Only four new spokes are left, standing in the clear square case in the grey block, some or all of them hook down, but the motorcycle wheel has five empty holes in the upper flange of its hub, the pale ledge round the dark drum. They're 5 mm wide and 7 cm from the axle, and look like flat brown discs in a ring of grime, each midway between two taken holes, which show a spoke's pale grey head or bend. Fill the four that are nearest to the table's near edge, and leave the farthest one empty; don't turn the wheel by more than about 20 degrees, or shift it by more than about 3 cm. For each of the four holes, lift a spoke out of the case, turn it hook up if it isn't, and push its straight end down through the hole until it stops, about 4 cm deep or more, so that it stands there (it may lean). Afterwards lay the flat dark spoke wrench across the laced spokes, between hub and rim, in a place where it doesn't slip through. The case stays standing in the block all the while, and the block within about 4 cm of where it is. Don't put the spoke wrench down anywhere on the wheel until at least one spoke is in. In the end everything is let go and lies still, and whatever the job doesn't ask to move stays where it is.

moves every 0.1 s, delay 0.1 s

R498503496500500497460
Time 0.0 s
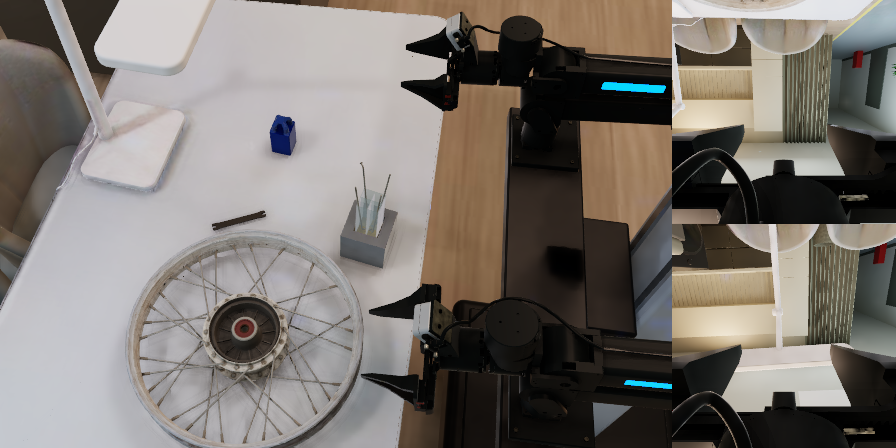C558 R531709467402509515485497401085 L512709342402513514486501401084

R496506491499500493460
R492511482499501485460
R489516476498502479474
R488520473498504475486
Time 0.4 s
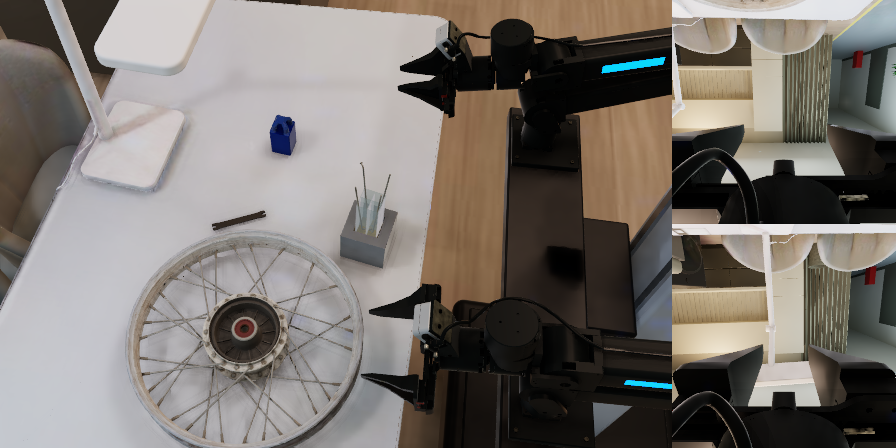C558 R528713460404524512488498401035 L512709342402513514486501401084

R487521472498505473500
R487521470497504473500
R488523469497504472500
R488524469497504472500
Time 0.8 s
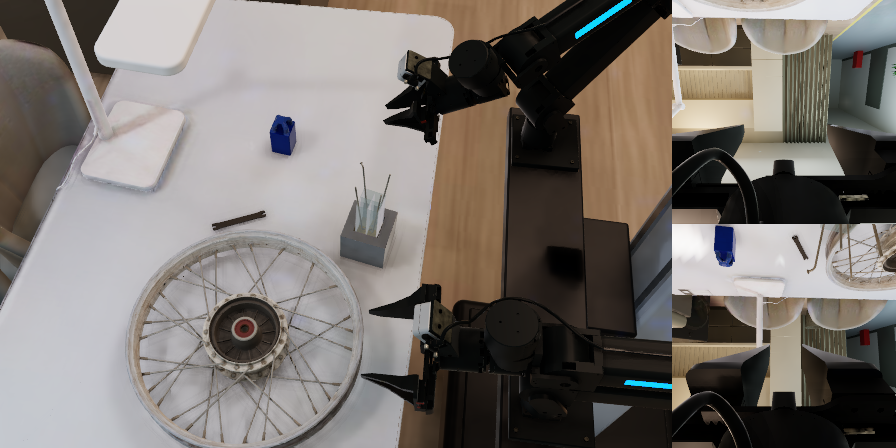C558 R523721447419557512487501401027 L512709342402513514486501401084

R489524469497504472500
R490524468497503472500
R491525468497502472500
R493527477498502478500
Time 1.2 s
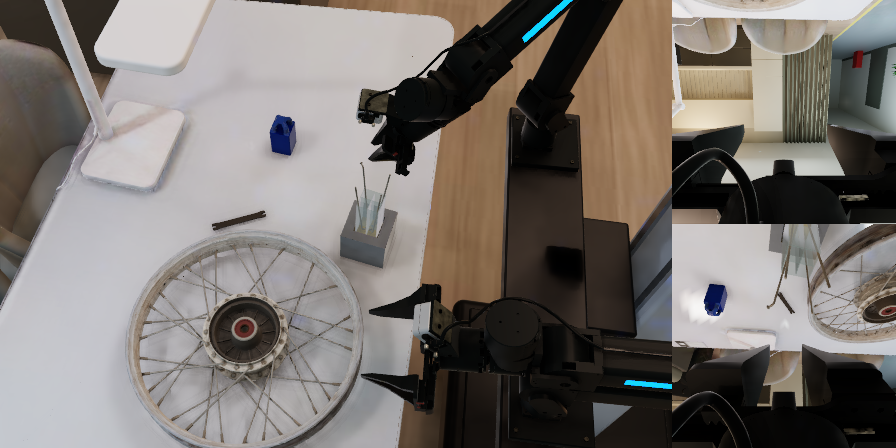C558 R517730434445583511486504401027 L512709342402513514486501401084

R495528486499501485500
R495528495500501492500
R494527500500501497500
R494520502
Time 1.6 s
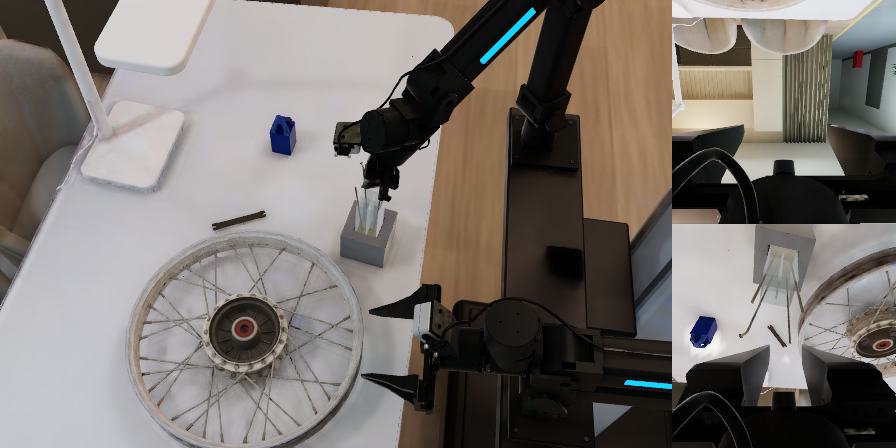C558 R515740429461592510486505401027 L512709342402513514486501401084

R495513502
R497506501
R499503502
R500502502
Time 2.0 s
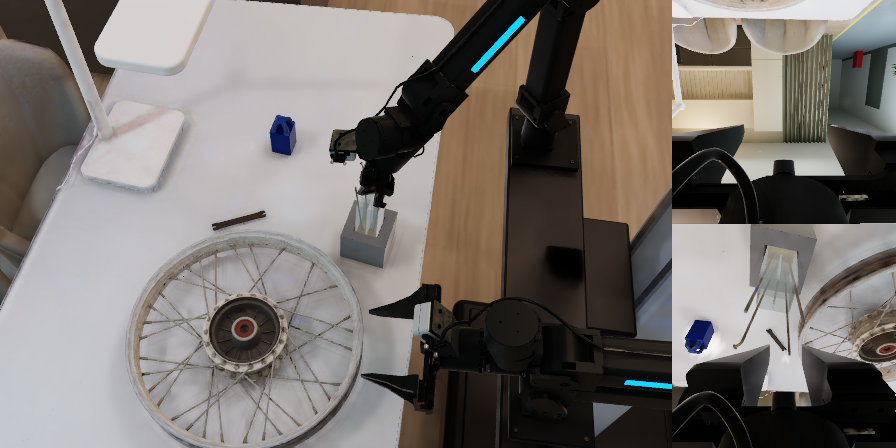C558 R513744429461592509486504401027 L512709342402513514486501401084

R500502502
R500502502
R500502502
R500502502
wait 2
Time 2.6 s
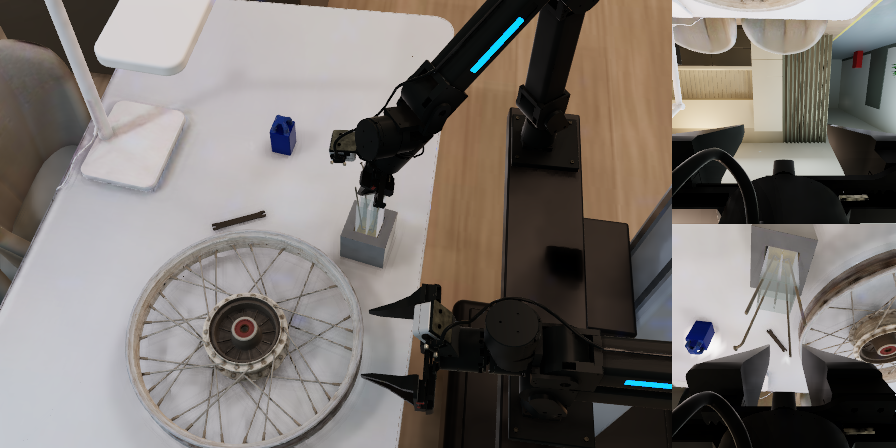C558 R513745429461592510486504401027 L512709342402513514486501401084

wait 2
R498503501
R497507501
R494514501
R492519502
R492517501500501500490
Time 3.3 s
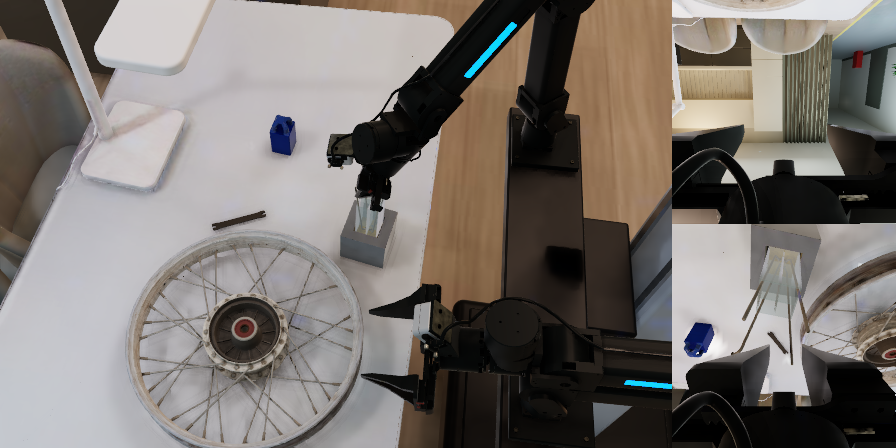C558 R512749430462592511485505401027 L512709342402513514486501401084

R493513500500501501490
R495506499499500501494
R497502500
R499500500500500500483
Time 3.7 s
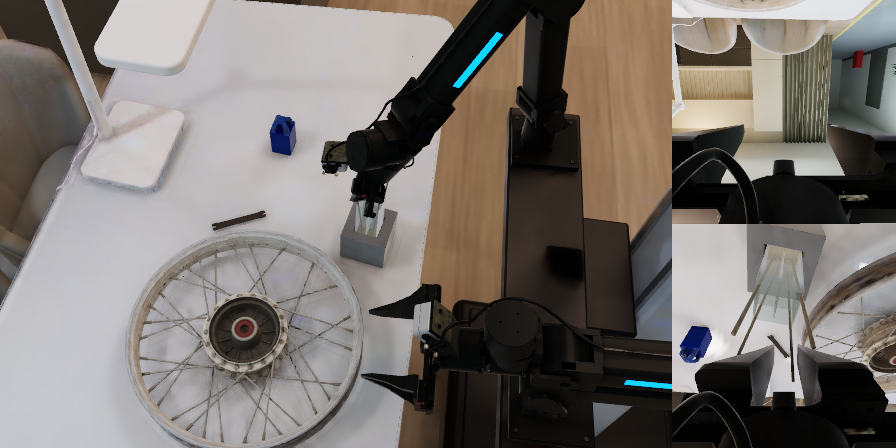C558 R510753430461591511484505401017 L512709342402513514486501401084

R500501499500500500483
R500501499500500500494
R500500499
hold
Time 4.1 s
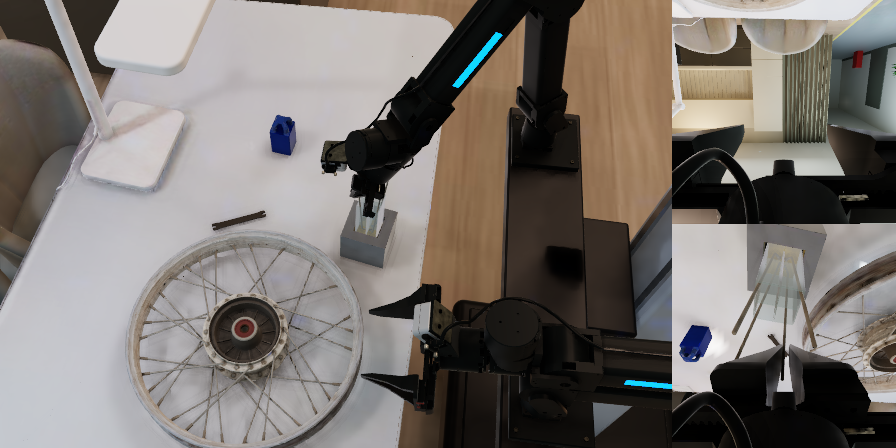C558 R510753430461591511484505401002 L512709342402513514486501401084

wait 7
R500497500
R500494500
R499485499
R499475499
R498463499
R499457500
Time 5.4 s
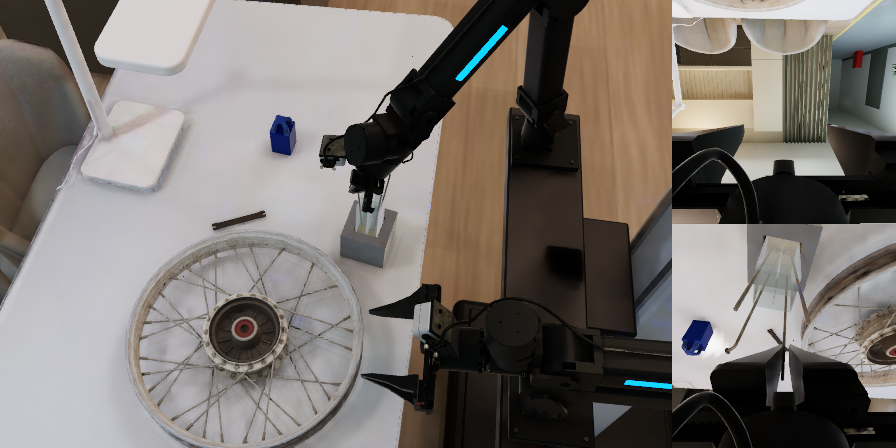C558 R509747430461591511484505401002 L512709342402513514486501401084

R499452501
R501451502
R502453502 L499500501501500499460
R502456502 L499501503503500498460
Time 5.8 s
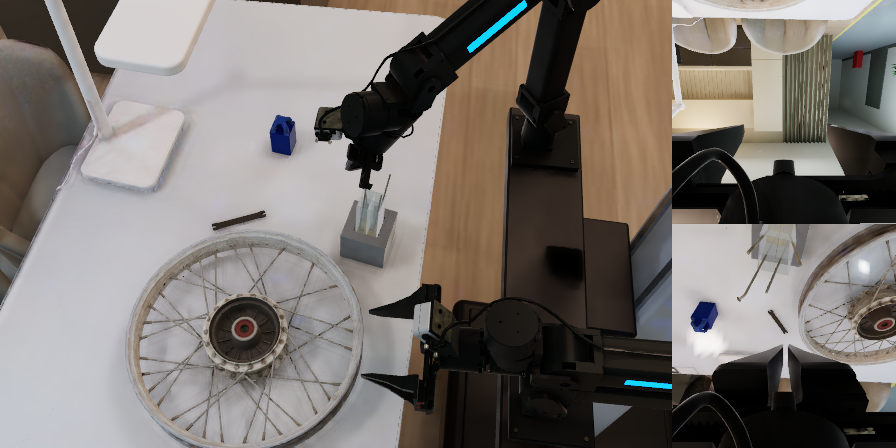C558 R507729429460591510484504401000 L512709342402514515486501401078

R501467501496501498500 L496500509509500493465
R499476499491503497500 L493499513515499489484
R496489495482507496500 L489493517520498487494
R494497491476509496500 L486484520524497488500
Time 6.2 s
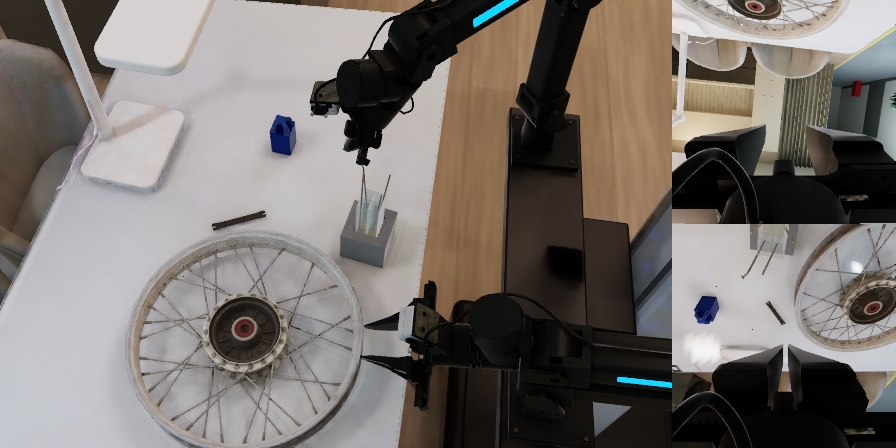C558 R506717429462592505481497402000 L511715346406528517486514402037

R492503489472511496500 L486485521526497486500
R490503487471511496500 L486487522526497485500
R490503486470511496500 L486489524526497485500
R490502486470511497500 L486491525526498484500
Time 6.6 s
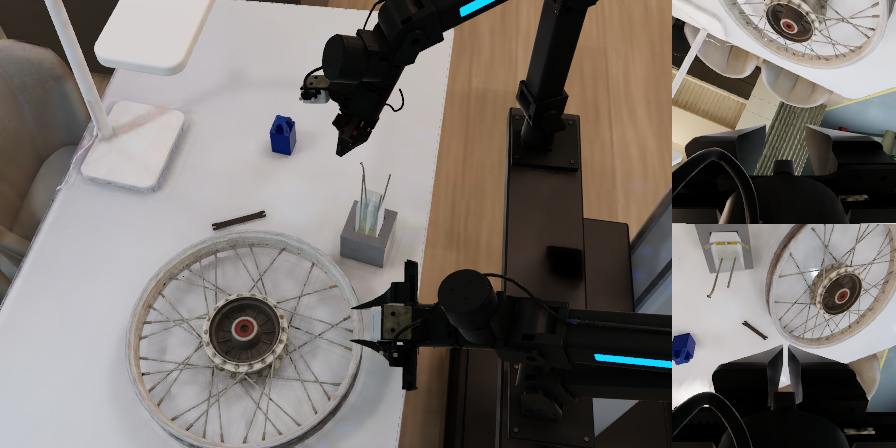C558 R503719426466592479466467412000 L507716352413543523498543410037

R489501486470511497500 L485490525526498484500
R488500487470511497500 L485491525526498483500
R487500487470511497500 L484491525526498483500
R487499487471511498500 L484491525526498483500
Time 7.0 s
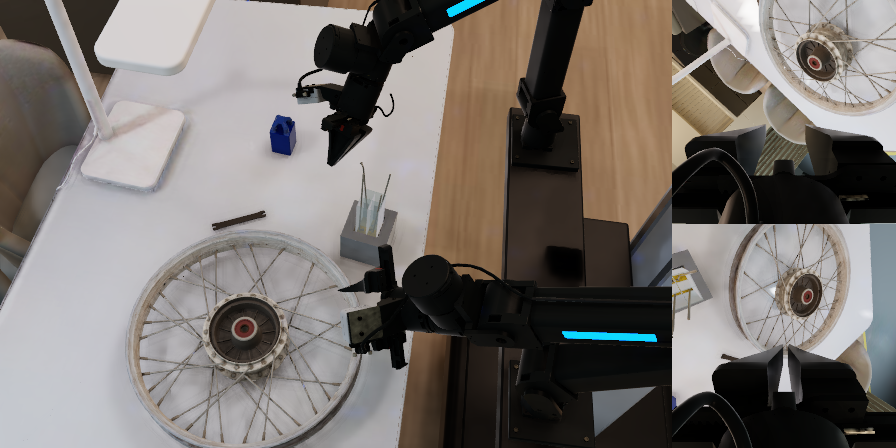C558 R500721422465581452451441436000 L503718360424555535515567427037

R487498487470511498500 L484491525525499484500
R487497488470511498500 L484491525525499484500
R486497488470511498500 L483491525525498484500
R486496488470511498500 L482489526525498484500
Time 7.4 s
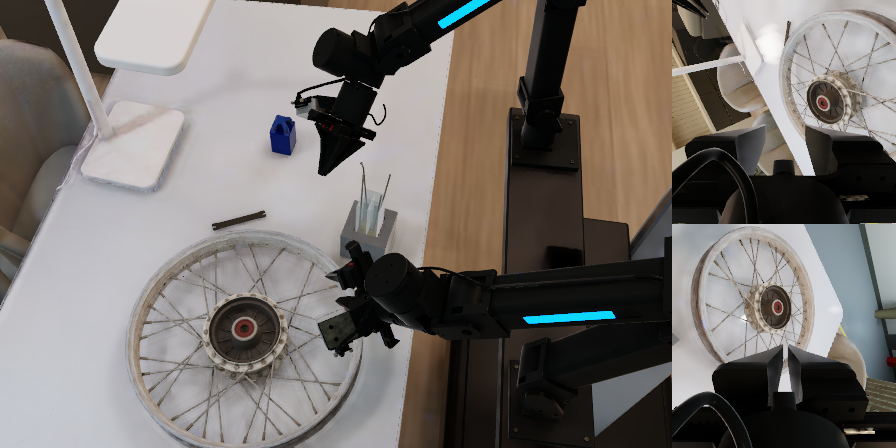C558 R496723418460561432440426469000 L499720368438560550536579450037

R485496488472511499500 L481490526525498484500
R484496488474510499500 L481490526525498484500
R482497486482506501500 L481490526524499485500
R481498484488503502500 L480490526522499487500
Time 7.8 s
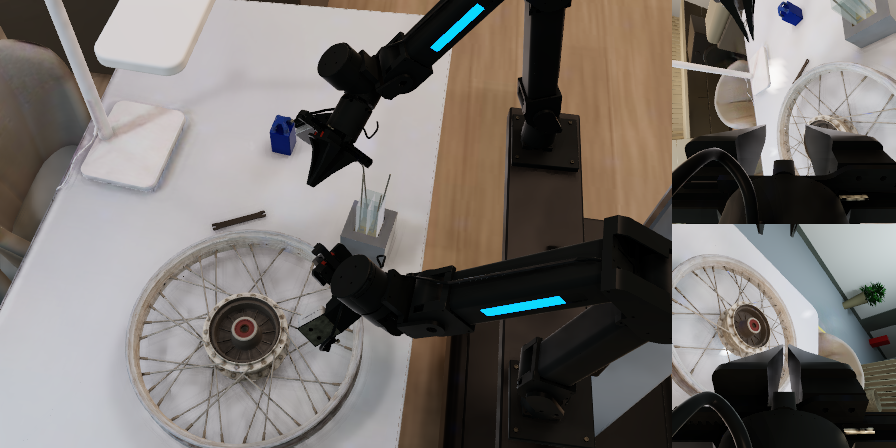C558 R491725414451540422435424502000 L495722376451557566557578475037

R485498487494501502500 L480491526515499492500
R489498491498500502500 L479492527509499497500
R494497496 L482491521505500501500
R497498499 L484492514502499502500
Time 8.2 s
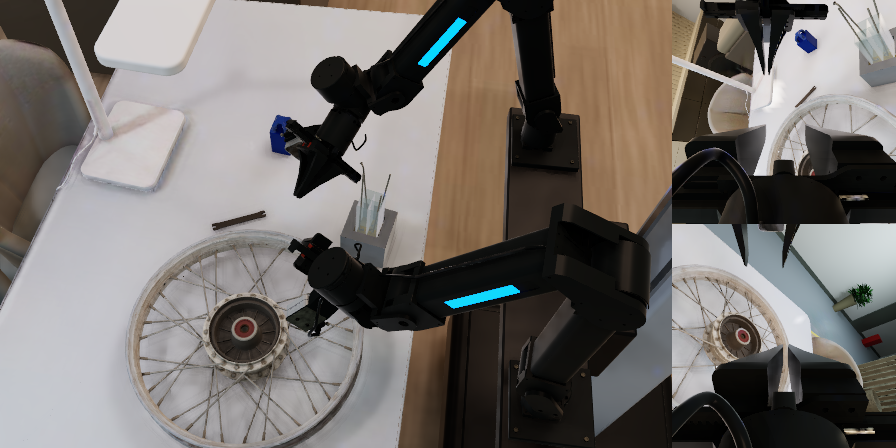C558 R487726409450534421435425509000 L491724385457551574567573489037

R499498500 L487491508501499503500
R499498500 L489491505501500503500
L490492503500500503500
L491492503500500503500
